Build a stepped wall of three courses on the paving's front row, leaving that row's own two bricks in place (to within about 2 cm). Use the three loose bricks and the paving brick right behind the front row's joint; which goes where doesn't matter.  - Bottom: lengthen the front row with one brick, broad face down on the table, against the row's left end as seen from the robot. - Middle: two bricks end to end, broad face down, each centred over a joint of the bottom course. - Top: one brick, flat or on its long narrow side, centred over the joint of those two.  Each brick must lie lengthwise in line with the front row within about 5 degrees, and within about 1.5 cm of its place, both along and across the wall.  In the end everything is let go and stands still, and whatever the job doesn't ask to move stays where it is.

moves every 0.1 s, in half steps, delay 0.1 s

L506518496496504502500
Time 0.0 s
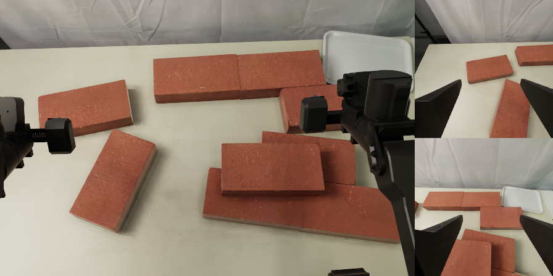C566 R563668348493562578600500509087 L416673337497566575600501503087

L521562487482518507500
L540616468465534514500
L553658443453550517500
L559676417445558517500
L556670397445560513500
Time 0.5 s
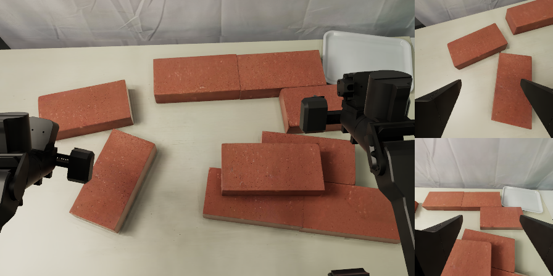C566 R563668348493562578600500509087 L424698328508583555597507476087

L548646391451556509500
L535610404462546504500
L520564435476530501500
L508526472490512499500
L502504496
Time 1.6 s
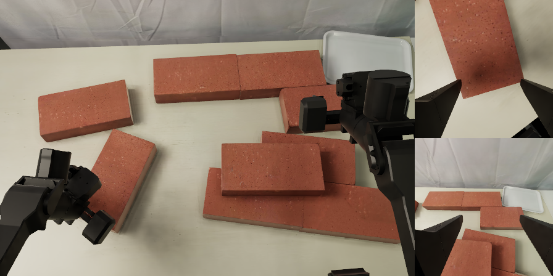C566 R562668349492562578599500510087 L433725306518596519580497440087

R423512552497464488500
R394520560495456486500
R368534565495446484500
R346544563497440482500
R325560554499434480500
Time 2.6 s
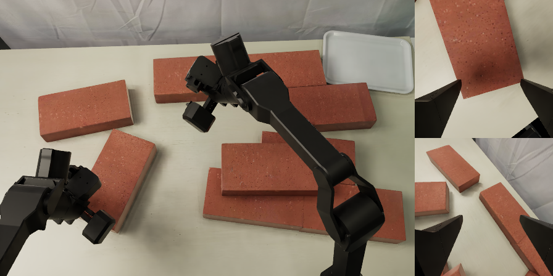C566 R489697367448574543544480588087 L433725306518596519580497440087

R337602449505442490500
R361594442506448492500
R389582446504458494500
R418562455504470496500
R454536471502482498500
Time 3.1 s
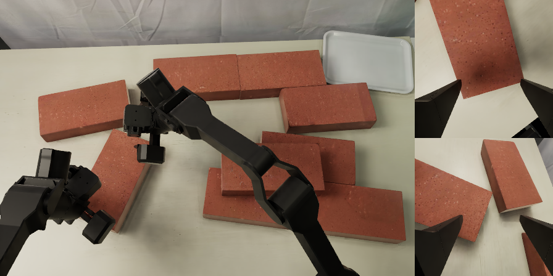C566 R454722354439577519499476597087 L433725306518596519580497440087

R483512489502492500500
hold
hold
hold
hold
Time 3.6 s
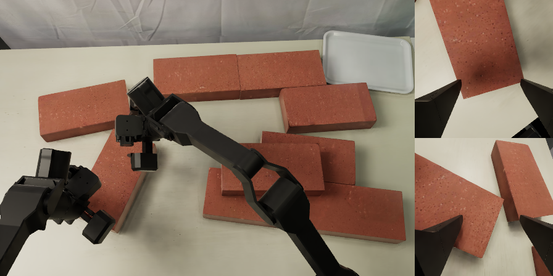C566 R450725351439577516494475597087 L433725306518596519580497440087

R500510500500500500460 L502510500502502500460
R498524498500500500460 L504520502502502500460
R498520498500500500460 L502516500500502500460
R500518500500500500460 L502514500500500500460
R500518502500500500478 L500518500500500500478
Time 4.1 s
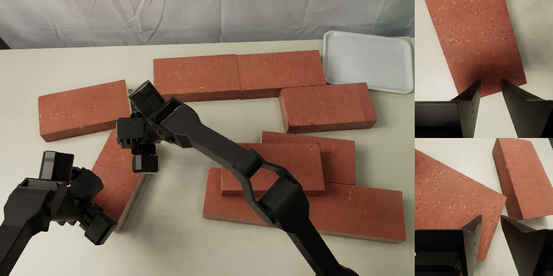C566 R450728351438577516494475597022 L433728307518596520579497439022

R500526502500500500491 L500522498500500500490
R500530500500500500506 L500518500500500500506
R500530500500500500505 L500518500500500500505
R500526498 L500512500500500500505
R514520495496502496500 L492506506500498500505
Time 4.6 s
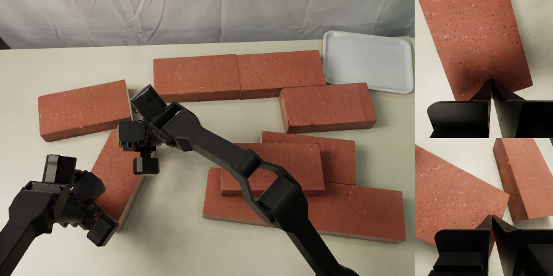C566 R450731352437576517494474596002 L433732307518596520579498439000

R527518489494502494500 L483502513500494500505
R533518488492504492500 L477502517500492500505
R529516488494502492500 L479502515500494500505
R529516486494502492500 L481502515500494500505
R531516484495502490500 L481502517500494500505
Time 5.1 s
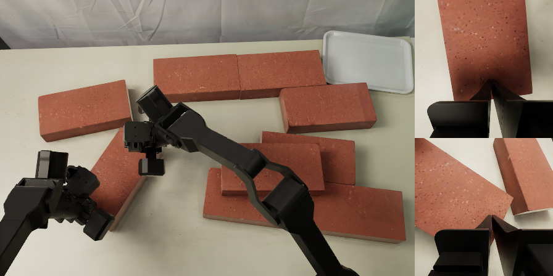C566 R454731351439577517495475597002 L430732310519596521582496443000

R531516482493502490500 L481502519500494502505
R527516483494502492500 L485504515500496502505
R525516481494502492500 L487502517500496500505
R527516478492502492500 L487502519500498500505
R531516478492502492500 L487502523500498500505
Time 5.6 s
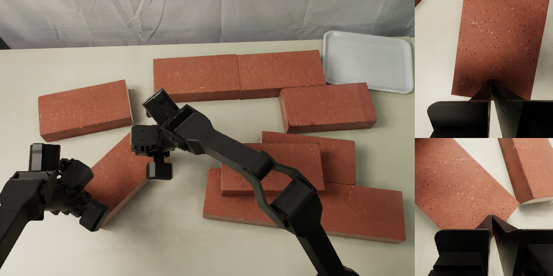C566 R460731347443581516496478597002 L427732314519596523584496446000

R525516479494500492500 L489502517500498500505
R523516477492500492500 L491502520500500500505
R525514475493500490500 L493502522500502500505
R528516474493500490500 L493502524500502500505
R523516475495500490500 L495504520500500500505
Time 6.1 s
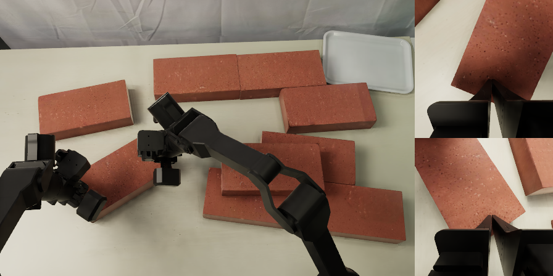C566 R465731343447584513495482598002 L425732320520595523584496446000

R521516475493500490500 L497502522500502500505
R522514473493500490500 L501502524500504500505
R524514471493500490500 L501502524500506500505
R522514473493500490500 L501504520500504500505
R522516473493498488500 L505504520500504500505
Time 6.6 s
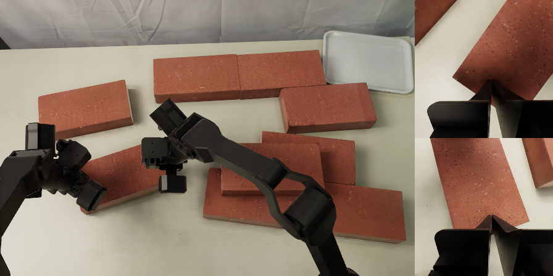C566 R470732338452587510494485599002 L425732326521595524583496444000

R520514471493498488500 L509504521500506500505
R524514469491498487500 L511502523500508498505
R520514473493500490500 L511502517500508498505
R522514473493500488500 L513504515500510498505
R522514471491498485500 L517504515500512500505
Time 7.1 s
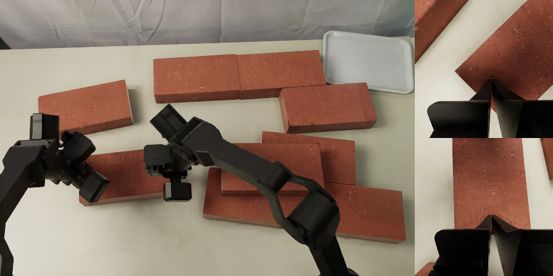C566 R473732332459591506492490599002 L427732331523594523580495440000

R524512473491498483500 L521502515500512500505
R521512477493498486500 L519502513500510498505
R521512479493500488500 L518502507500510498505
R523512483493500488500 L520502503500510498505
R523512483493500488500 L518504501500510500505
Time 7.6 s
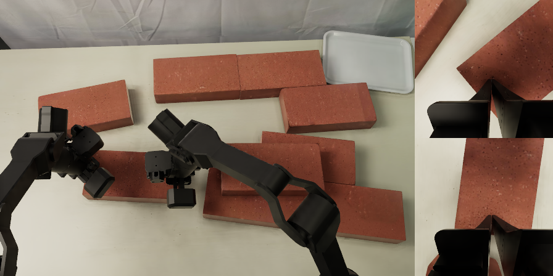C566 R477732327467594501490496599002 L431732334526594522574495433000

R521510485493500488500 L518504501500508500505
R519510487493502490500 L516502499500508500505
R517510489495500490500 L514502499500508498505
R512512493496500492500 L510504499500506500505
R512510493496500494500 L508504498500504500505
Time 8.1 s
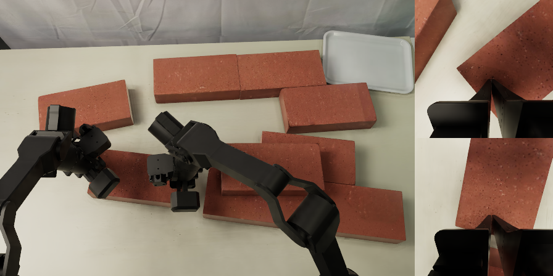C566 R481732324474596497490501599002 L435732335529593521569495428000

R514510493496502496500 L508502494498504500505
R516510493496502494500 L510502495498504500505
R515510491496500494500 L510504493498504500505
R514510493496500494500 L508504494500504500505
R514510493496502494500 L508504492500504500505
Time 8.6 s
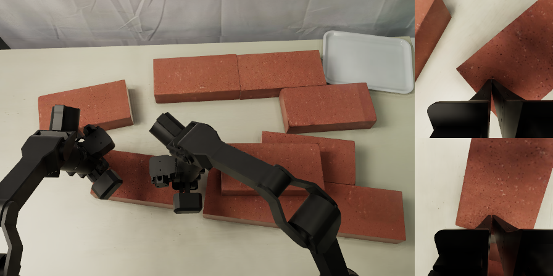C566 R483732323476597495490502599002 L437732334529593520567495426000

R514510493496502494500 L508504492500504500505
R514510493496502494500 L508504492498506500505
R514510493496500494500 L508504492498506498505
R516510493496500494500 L508504492498504500505
R514510493496500494500 L508504492498504500505
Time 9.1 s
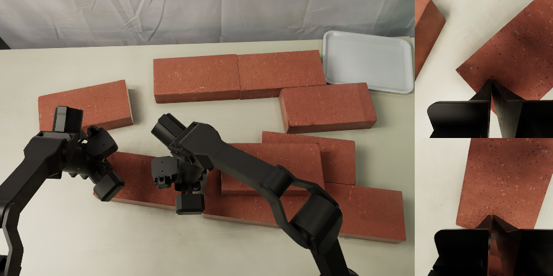C566 R485732322478597494491504599002 L439732334531593520564495423000

R514510495496502494500 L508504492498504500505
R510510495 L504504494500502500505
R508510494 L502504496500502500505
R508508496 L500502496498500500505
R506510496 L500502498498500500505
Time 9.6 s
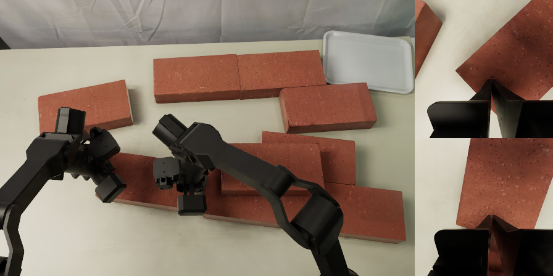C566 R486732321480598493491505599002 L440732333531593520562496422000

R506510498 L500504498498500500505
R506510498 L500504498498500500505
R506508498 L498502498500500500505
R506508498 L498502498500500500505
R506508498 L500502498498500500505
R506508498 L500502498498500502505
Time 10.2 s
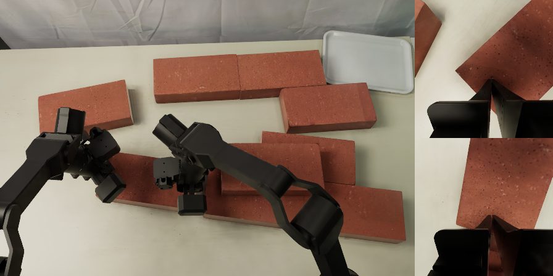C566 R486732321480598493491505599002 L441732333532593520562495422000

R506510496 L498504498500500502505
R506510498 L500504498500500500505
R506508498 L500502498498500500505
R506508498 L500502498498500500505
R506508498 L500502498498500500505
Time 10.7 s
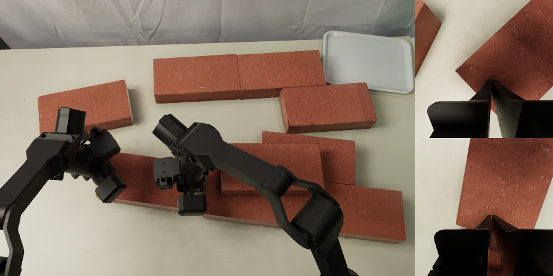C566 R486732321480598493491505599002 L441732333532593520562495422000

R504508498 L498502498498500500505
R504508498 L500502500500500502505
R516510493 L510504493498498500505
R527508489498498496500 L521504485498498500505
R527510489 L519502485498498500505
R527510487 L521504485498498500505
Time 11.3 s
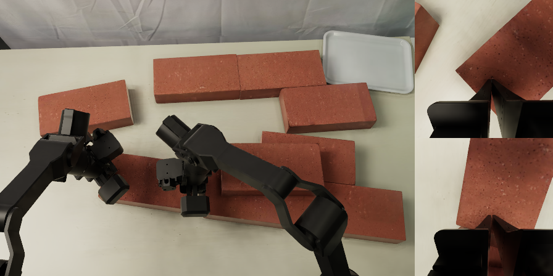C566 R488732320480598493490505599002 L443732332531593520563496422000

R531510486 L523504485498500500505
R525508489 L519502489498500500505
R514496493 L508488492498500500505
R508480496 L500476494498500500505
R506460496 L500454498500500500505
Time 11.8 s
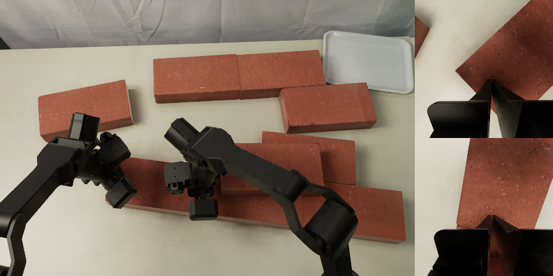C566 R493732318482598492490506599002 L447731329531593519563494422000

R502442500 L500440500502500500505
R522428503502494502540 L524424501502514504540
R548422505502490502540 L548418501502530508540
R562418507500488502528 L560412501503538510530
R560418507500488502506 L558414501501538510508
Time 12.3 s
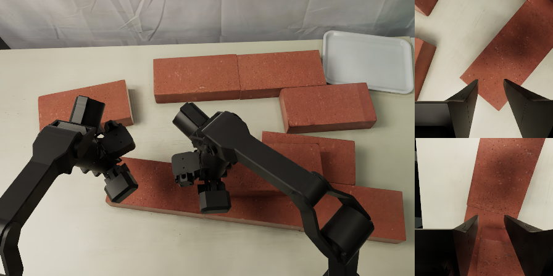C566 R500716319483598491486507599042 L452715329530594515553496415040

R560416507500490502500 L558414499502536508500
R560418507502490502500 L558414499502536508500
R534450504502494502500 L534448500502522506500
R512484501 L510480501502508502500
hold
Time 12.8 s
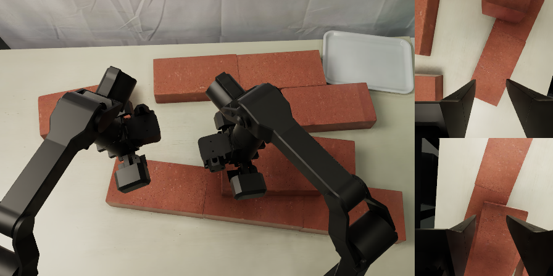C566 R511699321482598490478506597045 L464698329527596508528500404044

hold
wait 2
R508502506
R529508520500504500500
R560518535500506502500
R591524549500508502500
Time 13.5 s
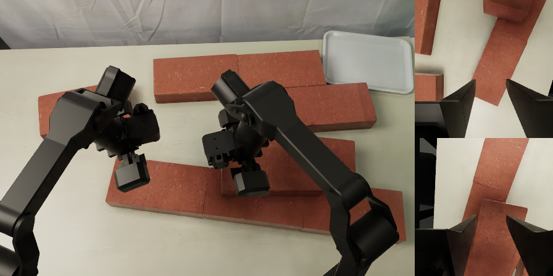C566 R515700323481598490481506598045 L464698329527596508528500404044

R617530553502510504500
R636534546504512504500
R644536532504512504500
R647536518504514504500
R638534502504512506500
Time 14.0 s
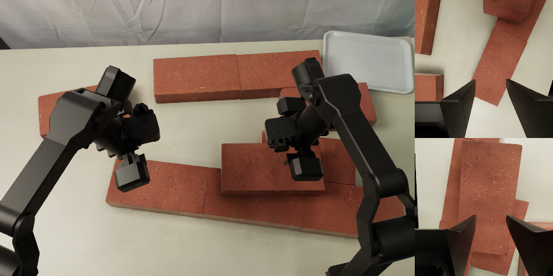C566 R547708333476597494490504599045 L464698329527596508528500404044

R625532491506512504500
R601528484506510504500
R575522482504508502500
R545512489
R518504495
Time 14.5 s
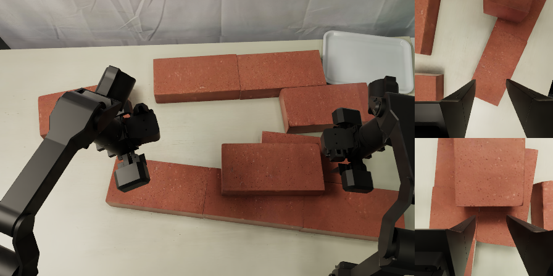C566 R572715331472596499499500600045 L464698329527596508528500404044

R504500498
hold
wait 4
L522506505500504500500
L577526518500518500500
L641550524500532500500
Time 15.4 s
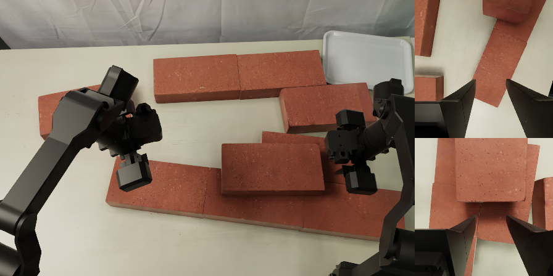C566 R573715330472596500499500600045 L467699330528596507526500403044

L677570514500540500500
L673574494500538500500
L619556487500526500500
L550526493500510500500
L508504502
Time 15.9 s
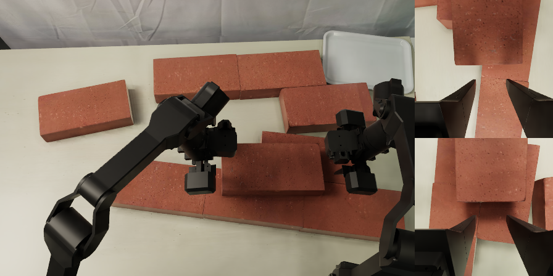C566 R573715330472596500499500600045 L502714330528596499499499400044

L498498504
hold
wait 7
R498512500 L502512498
R496522500 L504524500
R496530500 L504532500
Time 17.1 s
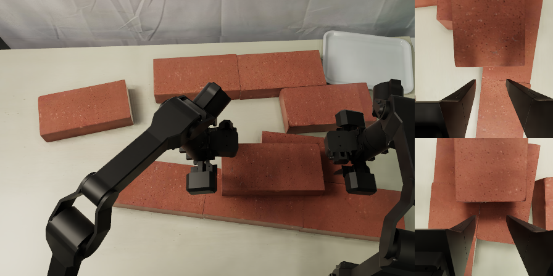C566 R573716330472596500499500600045 L502716331528596499499499400044

R496530502 L504530500
R494528500 L502530500
R490526501 L508524500
R484524501 L516522499
R484520499 L516518499
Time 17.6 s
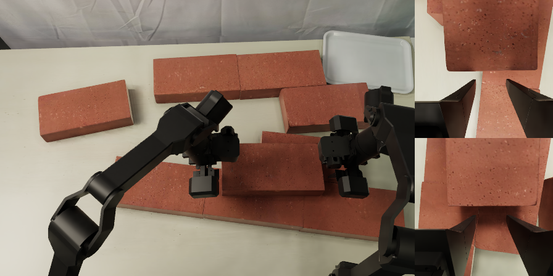C566 R572723331472596500499500600045 L503722331528596499499500400044

R482512499 L518510499
R480506499 L520504501
R484502499 L514500501
R488500499500500502500 L510500501
R486500499 L514500499
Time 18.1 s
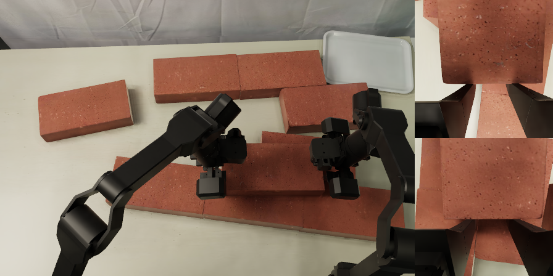C566 R568725331473596500499500600045 L507725331527596499499500400044

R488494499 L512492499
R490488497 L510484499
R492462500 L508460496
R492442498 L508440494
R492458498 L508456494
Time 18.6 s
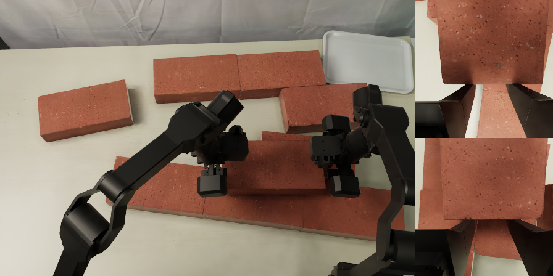C566 R568721331474597501499499600045 L507721332525597500500500400044

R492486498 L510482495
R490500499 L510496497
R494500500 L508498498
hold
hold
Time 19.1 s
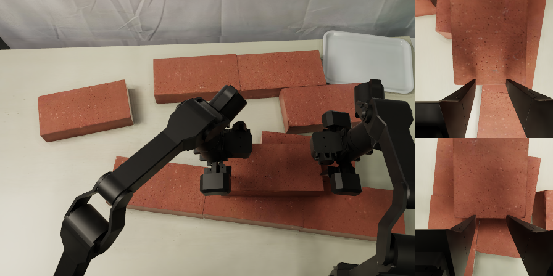C566 R566717330471596500499499600045 L509716331528596499499500400044

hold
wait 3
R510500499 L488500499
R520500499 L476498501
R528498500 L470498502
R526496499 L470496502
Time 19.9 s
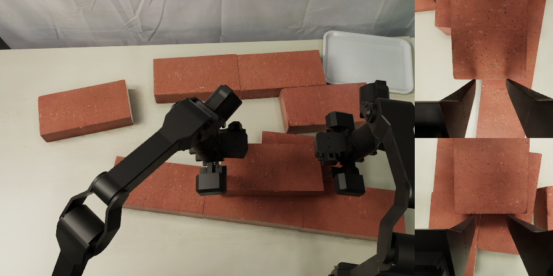C566 R569717330471596500499500600045 L506717331528596499499499400044

R526496497 L470496500
R518496499 L478498501
R506508502 L492512500
R498524502 L502522500
R496532502 L506532500
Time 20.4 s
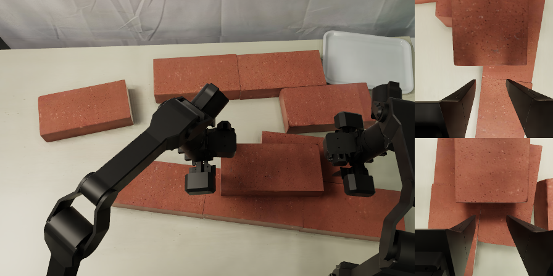C566 R573718330471596500499500600045 L501717331528596499499499400044

R496530502 L506530500
R498518502 L502520500
R490514501 L508516500
R484516501 L514518501
R484518501 L516518501
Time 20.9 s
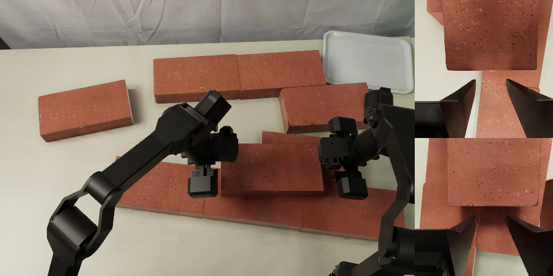C566 R571723330471596500499500600045 L503723331528596499499499400044

R484510501 L518508501
R480504499 L520504501
R486502499 L514500501
R488500501 L510500501
R486500501 L514500499
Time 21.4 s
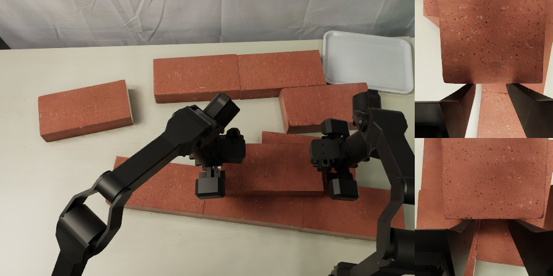C566 R568725330472596500499500600045 L506725331527596499499499400044

R488492499 L512492499
R492484498 L508484498
R492460502 L508460496
R492442500 L508440494
R492458500 L510456497
